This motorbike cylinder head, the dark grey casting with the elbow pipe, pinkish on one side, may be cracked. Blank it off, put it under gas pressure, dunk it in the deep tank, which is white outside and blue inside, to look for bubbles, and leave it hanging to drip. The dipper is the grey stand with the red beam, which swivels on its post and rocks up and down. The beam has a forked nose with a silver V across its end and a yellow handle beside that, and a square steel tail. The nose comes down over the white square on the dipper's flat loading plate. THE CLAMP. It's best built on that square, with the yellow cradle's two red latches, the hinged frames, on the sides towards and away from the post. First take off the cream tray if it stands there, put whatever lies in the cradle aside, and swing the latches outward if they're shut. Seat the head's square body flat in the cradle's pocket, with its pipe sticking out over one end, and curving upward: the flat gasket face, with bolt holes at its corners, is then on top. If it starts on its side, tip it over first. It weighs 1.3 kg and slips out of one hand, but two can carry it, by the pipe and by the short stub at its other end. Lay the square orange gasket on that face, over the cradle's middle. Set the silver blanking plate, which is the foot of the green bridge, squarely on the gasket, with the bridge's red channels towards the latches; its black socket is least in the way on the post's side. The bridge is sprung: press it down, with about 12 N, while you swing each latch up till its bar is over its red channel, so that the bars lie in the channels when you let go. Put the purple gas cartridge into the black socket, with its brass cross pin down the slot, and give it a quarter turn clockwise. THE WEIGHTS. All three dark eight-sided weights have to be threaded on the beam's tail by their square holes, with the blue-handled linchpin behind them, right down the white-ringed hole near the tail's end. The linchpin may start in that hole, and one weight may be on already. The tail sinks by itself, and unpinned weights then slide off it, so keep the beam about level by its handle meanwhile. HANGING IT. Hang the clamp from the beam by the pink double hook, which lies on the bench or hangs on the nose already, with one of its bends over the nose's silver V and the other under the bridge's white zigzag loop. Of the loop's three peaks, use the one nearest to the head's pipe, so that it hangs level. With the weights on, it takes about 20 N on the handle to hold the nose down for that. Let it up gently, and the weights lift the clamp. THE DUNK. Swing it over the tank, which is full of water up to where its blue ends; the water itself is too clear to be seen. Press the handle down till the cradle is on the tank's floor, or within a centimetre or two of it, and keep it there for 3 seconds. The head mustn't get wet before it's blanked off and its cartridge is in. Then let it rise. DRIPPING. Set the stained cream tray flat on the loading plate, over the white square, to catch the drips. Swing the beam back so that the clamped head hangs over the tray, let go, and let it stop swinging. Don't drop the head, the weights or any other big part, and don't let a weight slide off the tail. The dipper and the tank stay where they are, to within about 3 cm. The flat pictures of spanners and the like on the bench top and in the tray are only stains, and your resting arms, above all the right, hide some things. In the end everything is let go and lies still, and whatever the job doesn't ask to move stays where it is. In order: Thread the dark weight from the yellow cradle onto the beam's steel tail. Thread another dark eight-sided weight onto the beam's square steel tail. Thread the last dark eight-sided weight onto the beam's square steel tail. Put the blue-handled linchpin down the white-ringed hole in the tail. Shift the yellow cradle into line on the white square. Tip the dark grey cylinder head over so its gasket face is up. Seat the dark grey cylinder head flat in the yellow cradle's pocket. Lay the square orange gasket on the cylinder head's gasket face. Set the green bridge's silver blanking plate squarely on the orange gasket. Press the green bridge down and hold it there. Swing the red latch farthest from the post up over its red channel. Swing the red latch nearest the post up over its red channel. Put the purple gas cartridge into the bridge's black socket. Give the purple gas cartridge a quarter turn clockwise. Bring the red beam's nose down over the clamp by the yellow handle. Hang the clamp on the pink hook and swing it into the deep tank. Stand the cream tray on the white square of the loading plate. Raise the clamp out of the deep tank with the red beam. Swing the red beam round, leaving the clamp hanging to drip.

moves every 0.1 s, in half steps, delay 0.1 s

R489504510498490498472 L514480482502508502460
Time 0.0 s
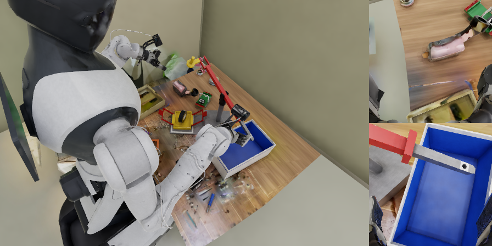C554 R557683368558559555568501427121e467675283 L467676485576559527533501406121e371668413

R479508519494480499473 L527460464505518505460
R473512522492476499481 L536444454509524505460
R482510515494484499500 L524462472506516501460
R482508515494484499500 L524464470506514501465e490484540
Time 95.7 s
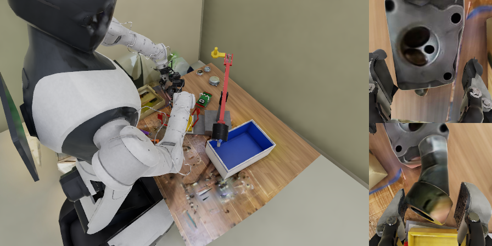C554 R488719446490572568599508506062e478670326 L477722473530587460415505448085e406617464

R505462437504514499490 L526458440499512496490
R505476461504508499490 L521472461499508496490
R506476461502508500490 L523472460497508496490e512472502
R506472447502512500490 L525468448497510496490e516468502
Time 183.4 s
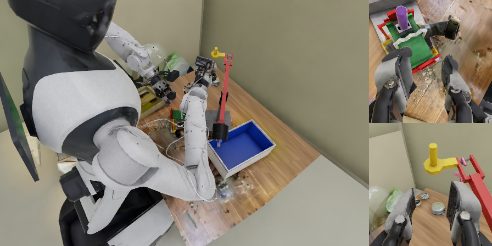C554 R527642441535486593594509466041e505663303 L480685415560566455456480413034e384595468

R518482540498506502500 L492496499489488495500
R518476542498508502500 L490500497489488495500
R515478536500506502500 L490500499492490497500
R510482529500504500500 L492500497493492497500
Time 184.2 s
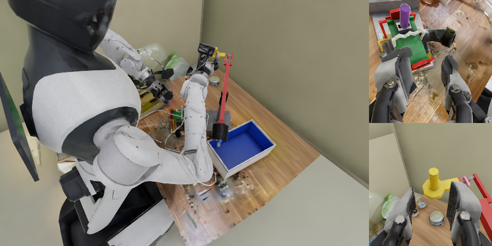C554 R531637451540487591592510461041e504661314 L477683415571556457469471410034e375599467

L484500498485484496500
L486500500485482496500
L486500498485482494500
L486502498489486495500
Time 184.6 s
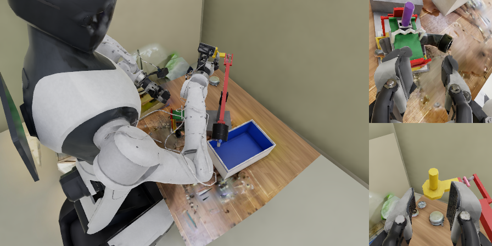C554 R531637451540487591592510461041e504661314 L474683416578549461477463410034e371601466

L492502499494494501500
hold
hold
hold
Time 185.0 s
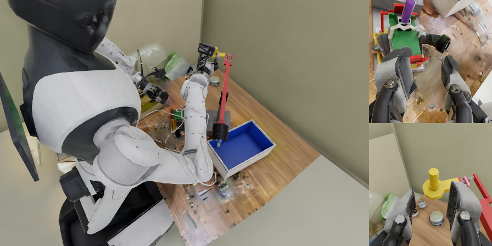C554 R531637451540487591592510461041e504661315 L473684415579547462481460410034e369601465

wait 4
R509500519
R517500536
R516496528
R515496522
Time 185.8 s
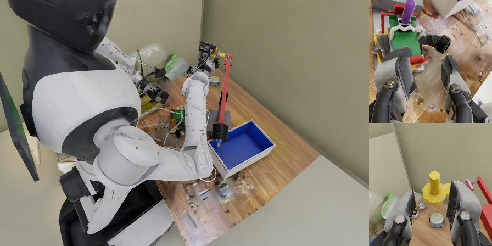C554 R533638456539488591592510462041e504660319 L473683415579547462481460410034e369601465

R516496524
R516496524
R513494518
R510496515
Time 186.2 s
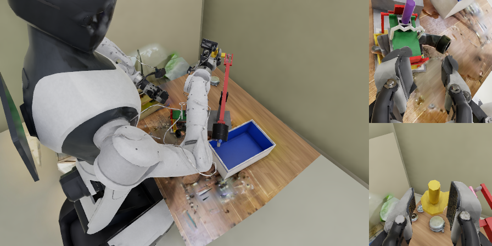C554 R535638460539488591592509462041e504658323 L473683415579547462481460410034e369601465

R508496513
R508496511
R510496511
R510496513
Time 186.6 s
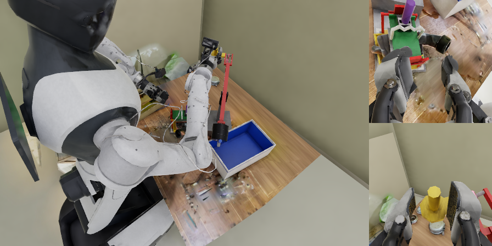C554 R536638463539488591592509462041e504657326 L473683415579547462481460410034e369601465

R510496511
R505496505500502500469
R504496499500502500469
R502496498500500500478
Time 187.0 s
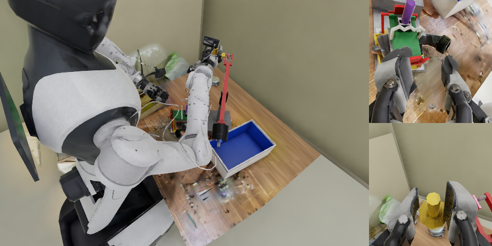C554 R538637464540488591591509461016e504656327 L473683415579547462481460410034e369601465

R500496500500500500494
R500496500502500500494
R500496500502500500494
hold
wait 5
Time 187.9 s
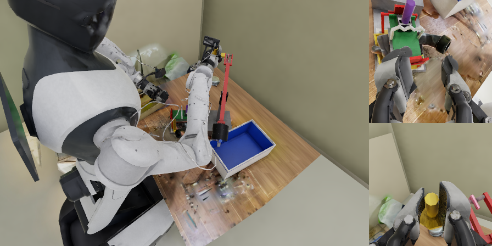C554 R537637464540488591592509461016e504656327 L473683415579547462481460410034e369601465

R498498498500498500507
R494498499
R488498498500496502500
R481498497500492502500
R471498496500488502500
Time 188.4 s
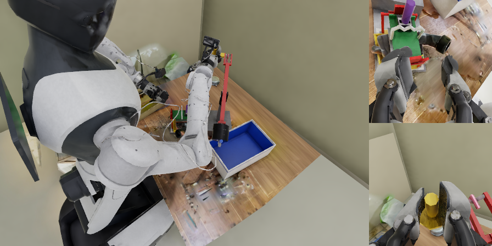C554 R536637464538488592592510463017e504656327 L473683415579547462481460410034e369601465

R467498495500488502500
R458498492500484502500
R452498489500482502500
R447498485498480502500
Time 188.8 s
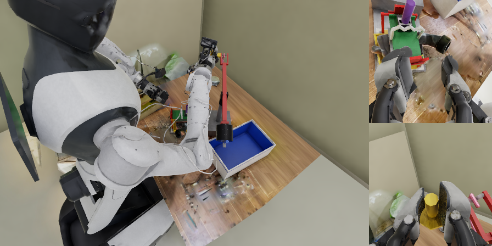C554 R530637463530489595595512471017e504658323 L473683415579547462481460410034e369601465

R445498484498480502500
R447498479500478502500
R446498477501478504500
R448498475499478504500
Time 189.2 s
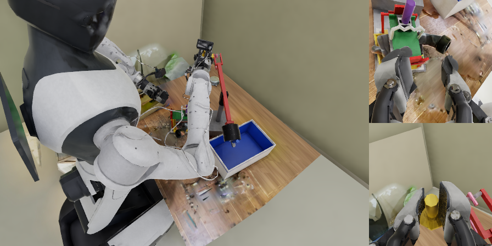C554 R521637459518489598598514484017e506659318 L473683415579547462481460410034e369601465

R448500473498478502500
R449500471498480502500e496512470
R451500469499480504500e496512470
R453498466499478504500
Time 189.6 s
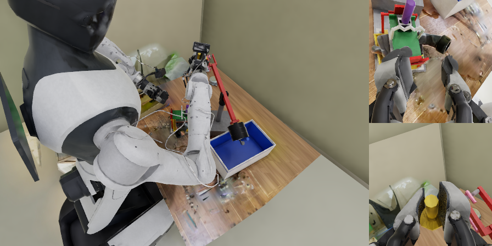C554 R513637453505491599599517497016e506660312 L473683415579547462481460410034e369601465

R454500464498478502500
R456500464498480502500
R458500462498480502500
R460500459496480503500
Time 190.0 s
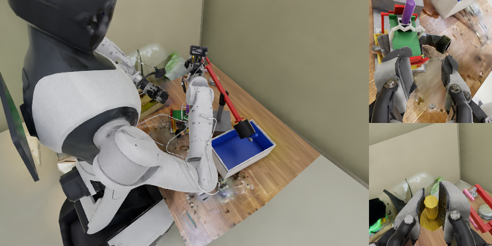C554 R505637446492492599598519510016e507660306 L473683415579547462481460410034e369601465

R462500457497480505500
R465500456497480505500
R467500454496482503500
R469502454496484503500e497502464
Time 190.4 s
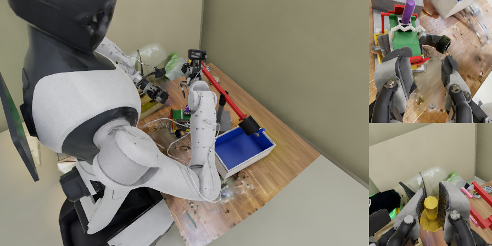C554 R499637437478494597595522523016e509660298 L473683415579547462481460410034e369601465

R471502452496484503500e497502464
R475502451495484505506
R477502451494484503500
R481502450494484503500
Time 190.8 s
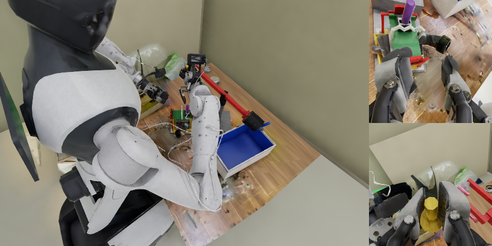C554 R495637428469496595591526531015e509658290 L473683415579547462481460410034e369601465

R483502450494486503500
R485502450494486503500
R487502449492486501500
R491504449492486501509
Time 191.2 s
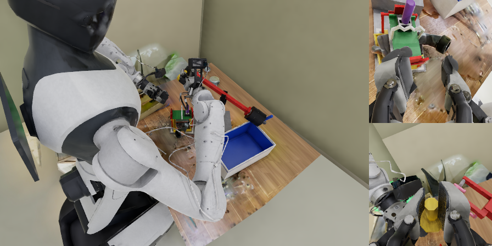C554 R494637419461498592588529537015e511656284 L473683415579547462481460410034e369601465

R493502449494484501500
R495504448494484501500
R497504448492486501500
R499504452492486501507
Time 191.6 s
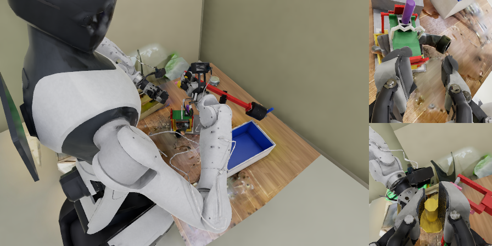C554 R494637410453501588584531544015e512651277 L473683415579547462481460410034e369601465

R500504458494488499500
R500504470496490499500e500492484
R499504476496492501500e498496488
R499504478496492503500
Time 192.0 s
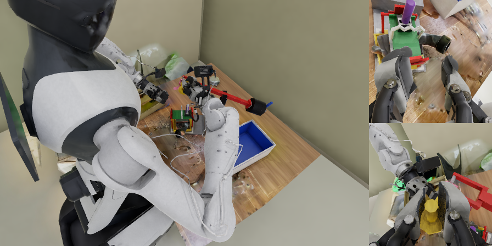C554 R495637403447504585581533549015e513648272 L473683415579547462481460410034e369601465

R499504478496494501500
R498504484498494498500
R498504484498494498500
R498504484496494501500
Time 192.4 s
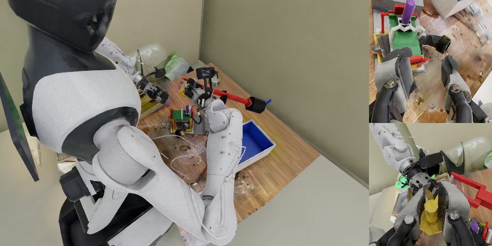C554 R496637399445505583579534551015e514646270 L473683415579547462481460410034e369601465

R498504484496494501500
R496504488498496500506
R497504490
R495504493
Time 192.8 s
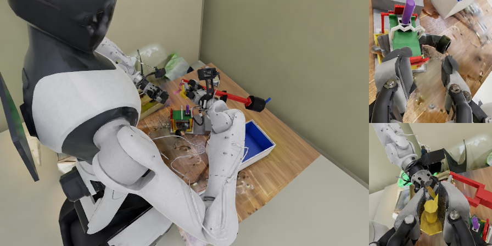C554 R496637397444506582579534551014e514645269 L473683415579547462481460410034e369601465

R493504495
R493504495
R493504495
R493504495
R493504497
R493504497
R493504497
R492512497498496498500
R490518497499498496500
R484534498499498492500
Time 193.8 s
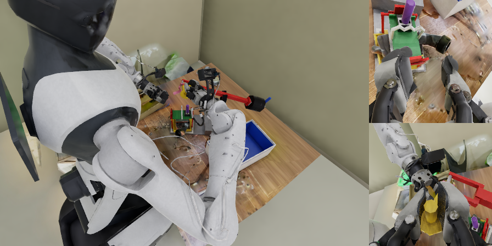C554 R496637397443506582579532552013e514645269 L473683415579547462481460410034e369601465

R479550497496500488500
R477558497495500482500
R473570496493500479500
R469586494491500477500
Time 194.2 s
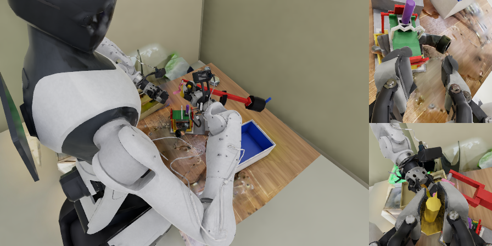C554 R494641398446509584583521552012e512647268 L473683415579547462481460410034e369601465

R469594492488500475500
R473598492488500475500
R474598490486500476500
R478600489487500478500
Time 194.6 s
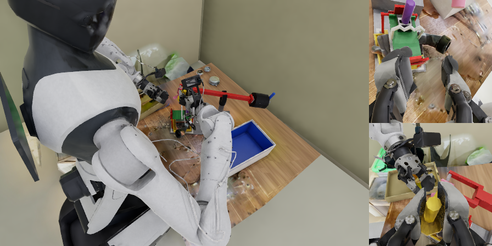C554 R490649399449515585586507551013e509649267 L473683415579547462481460410034e369601465

R482598488487502478500
R488584490486500486500
R490580489484500488500
R492580489486502488500
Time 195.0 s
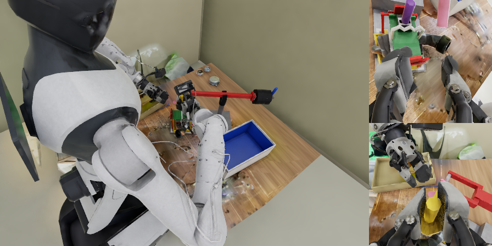C554 R488657399452521585587495550013e507651266 L473683415579547462481460410034e369601465

R494580487486502488500
R496572486484502490500
R496570488485500492500
R498568488485500492500
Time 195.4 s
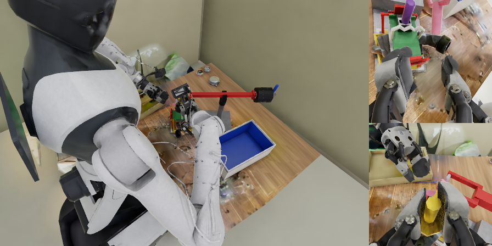C554 R487660399455523586587489549013e506652266 L473683415579547462481460410034e369601465

R498568488485502492500
R500568488485502492500
R500566488485502492500
R500562488487502494500
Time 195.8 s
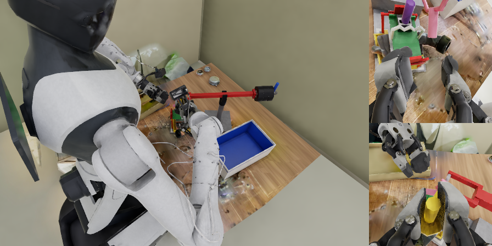C554 R487664399456526586586485549013e505653266 L473683415579547462481460410034e369601465

R500558488487502496500
R502552488486502498500
R502550488486502500500
R502550488486502500500
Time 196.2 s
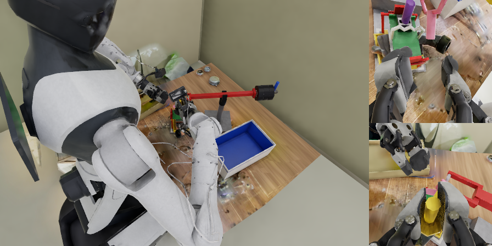C554 R487665399457527586586484548013e505653266 L473683415579547462481460410034e370601466

R502550486486500498500
R502550486486500498500
R502550488486502498500
R502550488486502498500
R502550486486500498500 L523502491
R502550486486500498500 L540504484500502498500
R502550486486500498500 L542502480
R502550486486502498500 L530508486
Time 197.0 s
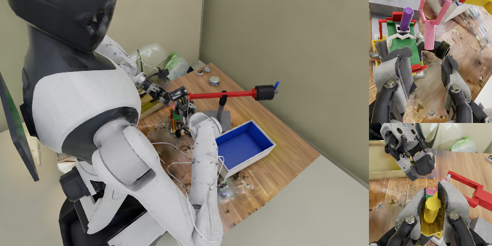C554 R487665399457526586586484548013e505653266 L479684413580547461480460411034e376602467

R502550488486502498500 L524510486
R502550486486500498500 L521512489
R502552486486500498500 L513506492
R502552486486500498500 L509506495
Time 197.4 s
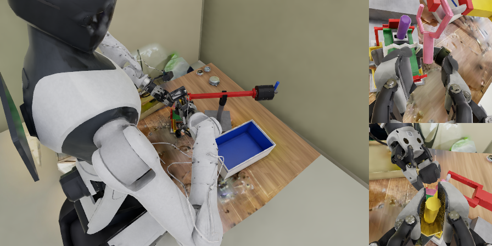C554 R487665399457526586586484548013e505653266 L483685412580547461480460411034e382603468

R502550488486500498500 L509506495
R502550488486500498500 L511508494
R502550488486502498500 L511508494
R502552488486502498500 L511508492e510514499
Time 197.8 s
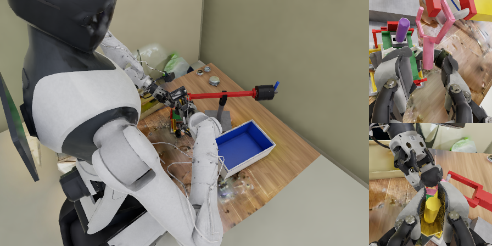C554 R487665399457527586586484548013e505653266 L485686411580547461480460411034e385604468

R502552486486502498500 L509506493e506514499
R502550486486502498500 L505504495498500498467
R502550486486500498500 L502502498498500498466
R502550486486500498500 L500502498500500500479
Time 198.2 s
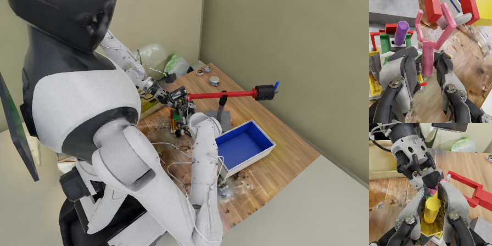C554 R487665399457526586586484548013e505653266 L486687410580545461480459411013e386606468

R502550486486500498500 L498502500500500500488
R502550488486500498500 L498502500500500500488
R502550488486500498500 L500502500500500500488
R502550488486502498500
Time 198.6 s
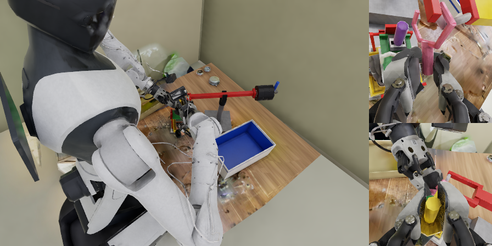C554 R487665399457527586586484548013e505653266 L486687410580545461480459411013e386606468

R502550488486502498500
R502550486486502498500
R502550486486500498500
R502550486486500498500
R502550486486500498500
R502550488486502498500
R502550488486502498500
R502550486486500498500
R502550486486500498500
R502550488486500498500 L492494499500502514490
R502550488486500498500 L484486498498504529490
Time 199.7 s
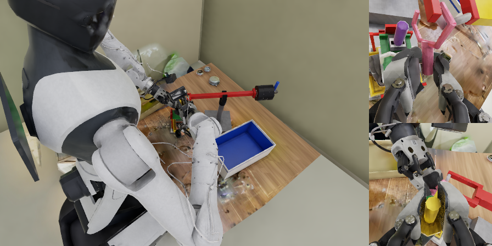C554 R487665399457527586586484548013e505653266 L486687410579547461480459411013e386606468

R502548488486502498500 L484478500499506535490
R502546488488502500500 L488474500499506533490
R502546488488502500500 L492474499498506531490
R502548488488500498500 L494474499496506531490
